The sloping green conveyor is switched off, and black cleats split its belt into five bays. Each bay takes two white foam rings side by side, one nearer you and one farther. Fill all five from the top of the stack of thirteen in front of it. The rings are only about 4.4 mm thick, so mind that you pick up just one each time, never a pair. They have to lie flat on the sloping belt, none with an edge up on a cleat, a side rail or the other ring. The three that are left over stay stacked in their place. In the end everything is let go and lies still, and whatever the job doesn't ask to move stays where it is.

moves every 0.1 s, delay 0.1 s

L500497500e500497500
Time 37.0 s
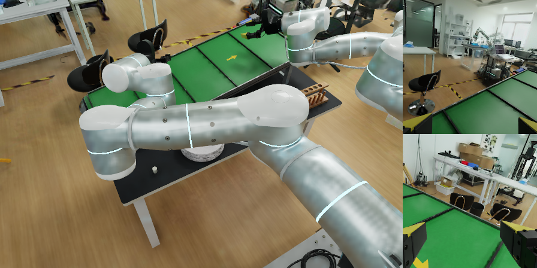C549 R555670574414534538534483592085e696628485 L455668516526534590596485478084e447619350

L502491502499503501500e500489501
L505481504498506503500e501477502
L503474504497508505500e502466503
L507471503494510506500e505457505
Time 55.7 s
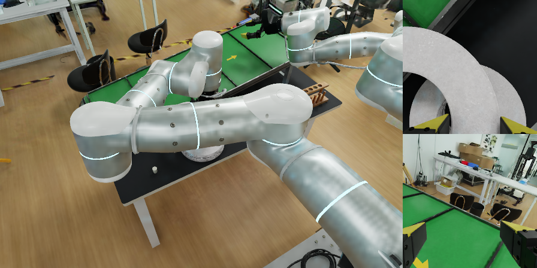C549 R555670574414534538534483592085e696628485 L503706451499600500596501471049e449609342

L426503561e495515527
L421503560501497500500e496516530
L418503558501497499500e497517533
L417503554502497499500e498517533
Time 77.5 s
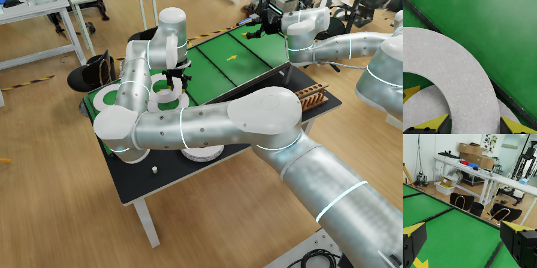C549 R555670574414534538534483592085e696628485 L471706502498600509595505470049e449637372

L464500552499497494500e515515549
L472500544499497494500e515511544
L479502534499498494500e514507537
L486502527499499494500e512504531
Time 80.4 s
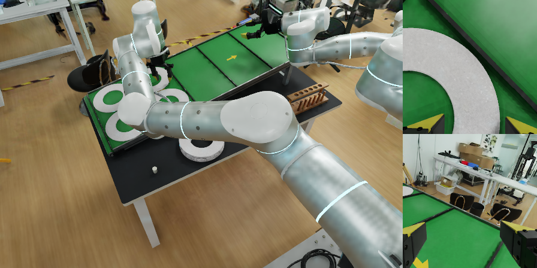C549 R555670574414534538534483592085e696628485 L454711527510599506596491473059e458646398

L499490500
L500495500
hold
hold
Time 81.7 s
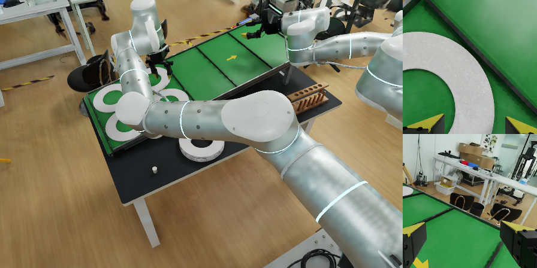C549 R555670574414534538534483592085e696628485 L454707525510599506596492473059e457644395

L501504461500501506500e485494459
L506504452500501506500e484490451
L512503443500502506500e484485443
L518503434500503505500e486480437
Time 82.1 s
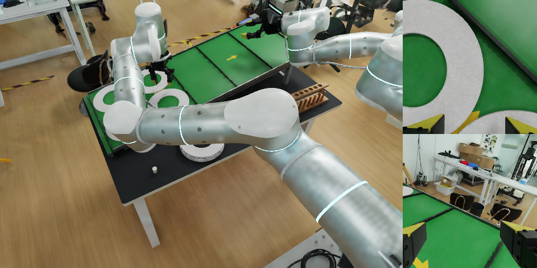C549 R555670574414534538534483592085e696628485 L455707510502600507596500474059e451640379

L525502427499503504500e489474432
L531501420498502504500e494469431
L538499417498503503500e499465431
L545497416498503501500e505462432
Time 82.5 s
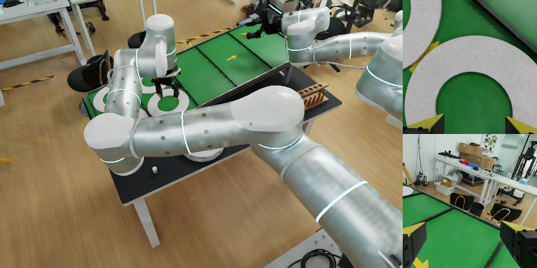C549 R555670574414534538534483592085e696628485 L465706482497600507596505472059e447629354

L549496417497501500500e510461436
L550495421497501499500e514462442
L550494428497501498500e517465449
L546494436497500498500e518469456
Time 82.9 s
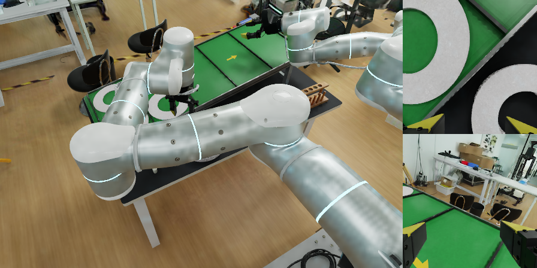C549 R555670574414534538534483592085e696628485 L483703452498600504596503472059e451614331

L540494449e517475465
L532495462498500499500e514481475
L520497476e508489486
L508499490e504496494
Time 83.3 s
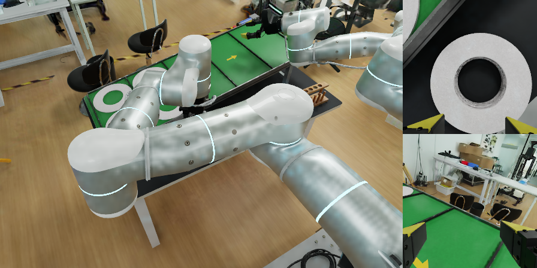C549 R555670574414534538534483592085e696628485 L497701433499600501596501472059e457605319

L502501498
hold
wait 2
L512517503e492513512
L539552510499499499500e479542539
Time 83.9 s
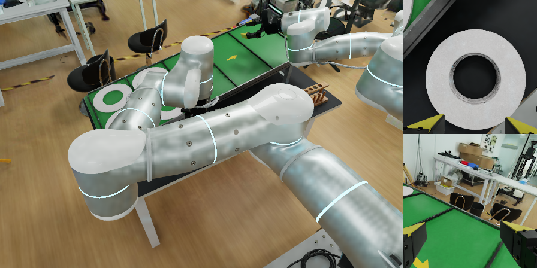C549 R555670574414534538534483592085e696628485 L498702432499600501596501473059e456606319

L566574513499501498500e473563563
L565561510499505498500e480553559
L537529502499505499500e491524533
L510508500
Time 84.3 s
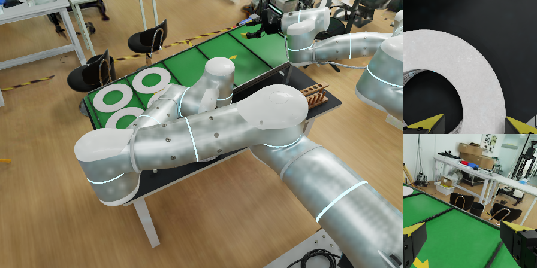C549 R555670574414534538534483592085e696628485 L517723436500600501596501473059e450623335

hold
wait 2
L499502501
L500503501
L501504500
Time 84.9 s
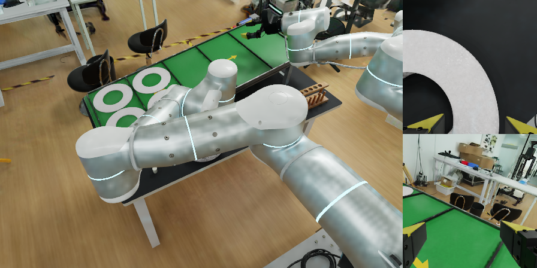C549 R555670574414534538534483592085e696628485 L518725437499600501596501472059e449624337

L501504500
L501504500
L501503501
hold
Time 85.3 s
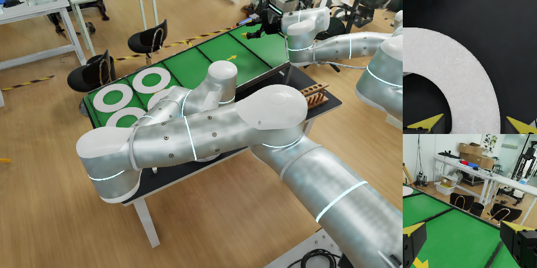C549 R555670574414534538534483592085e696628485 L518726437499600501596501472059e449625338

L501500500500500500483
L501500500500500500483
L501500500500500500491
L500500500500500500493
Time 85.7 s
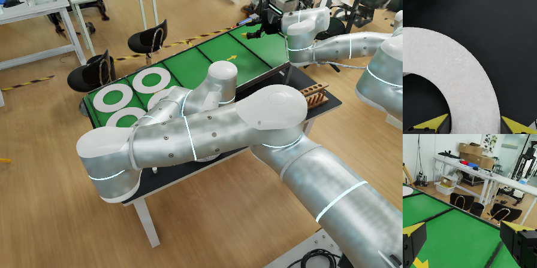C549 R555670574414534538534483592085e696628485 L519727437499600501596501472050e449625338

L500500500500500499493
L500500500500500499493
hold
hold
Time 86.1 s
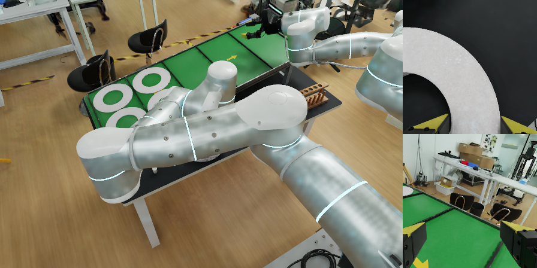C549 R555670574414534538534483592085e696628485 L519727437500600501596500472050e449624337

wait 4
L499485501e500490500
L498454502e501471496
L498430503e503456493
L501438504502501502490e504462494
L501469504502501502490e502482497
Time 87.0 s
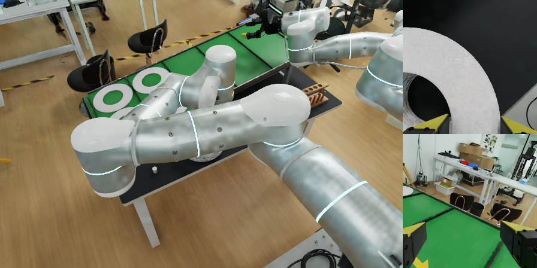C549 R555670574414534538534483592085e696628485 L519709436501600499596498473050e450615336

L501491502
hold
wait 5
L499499500500500500504
L498499507500500500490e499498507
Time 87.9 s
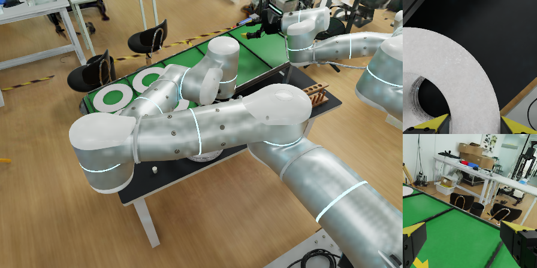C549 R555670574414534538534483592085e696628485 L519704437500600500596500473049e450611336

L494499528501501499493e495496526
L491499558501501498493e492494553
L490498584501499498493e493493578
L495496603502499497490e498493594
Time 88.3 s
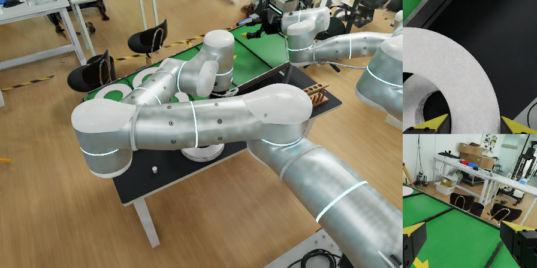C549 R555670574414534538534483592085e696628485 L517704450503600500596498472050e449609349

L505495612503500496490e507494599
L513496610503500497490e516496598
L521497599503500497490e522498588
L523497580503500497490e523500570
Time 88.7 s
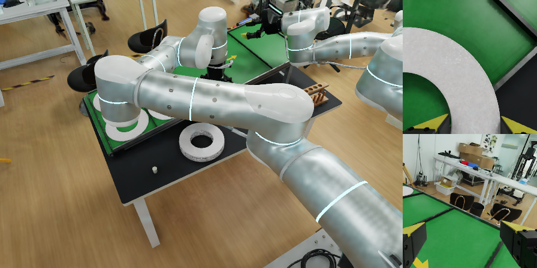C549 R555670574414534538534483592085e696628485 L520701491508600504596493473050e451607382

L516499551e517501544
L507500523e508501520
L502500508
L500500502
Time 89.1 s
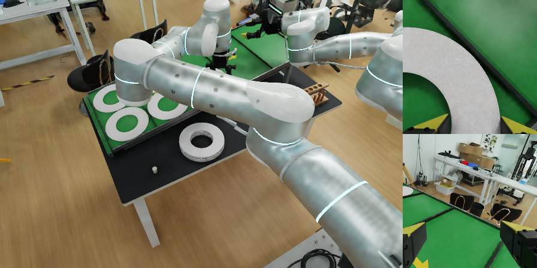C549 R555670574414534538534483592085e696628485 L525701508510599506596492473050e457607399

hold
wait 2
L500504501
L501509501
L501511500
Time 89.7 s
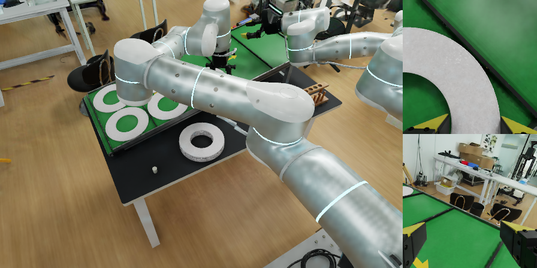C549 R555670574414534538534483592085e696628485 L525701508510599506596492473050e457607399

L500508499
L500507500
L500507501
L501507500
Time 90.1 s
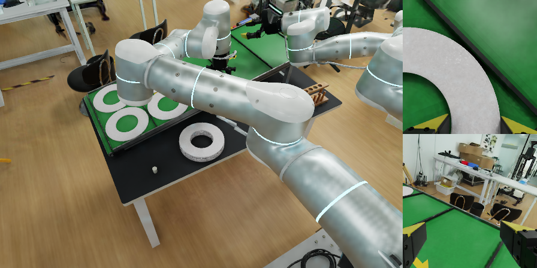C549 R555670574414534538534483592085e696628485 L526704508510599506596492473050e457607400

L501506500
L500505500
L500504500500500500514
L500502500500500500510
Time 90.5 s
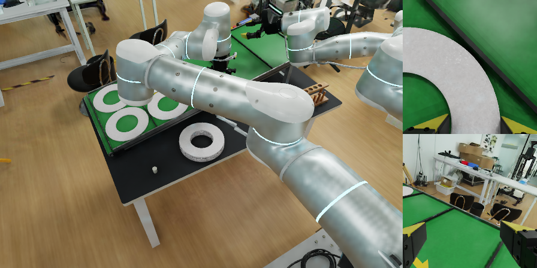C549 R555670574414534538534483592085e696628485 L526706508510599506596492473051e457608401

L500501501500500500506
hold
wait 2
L499495499
L499489499
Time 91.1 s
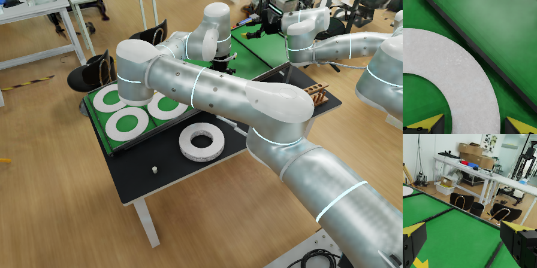C549 R555670574414534538534483592085e696628485 L526706508510599506596492473059e457608401

L498485500
L498484500
L499490499
L500495499
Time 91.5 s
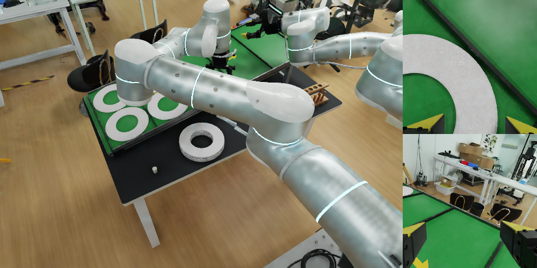C549 R555670574414534538534483592085e696628485 L525702508510599506596492473059e457607400

hold
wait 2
L496500494e497499494
L484501481500500501500e492497480
L469502463499500503500e486495460
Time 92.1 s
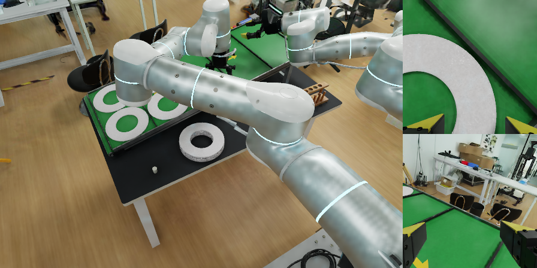C549 R555670574414534538534483592085e696628485 L524701507510599506596492473059e456606396

L456504443498500504500e482492440
L452504427498499503500e482491423
L453504415498499503500e486490410
L460503407497499503500e494490404
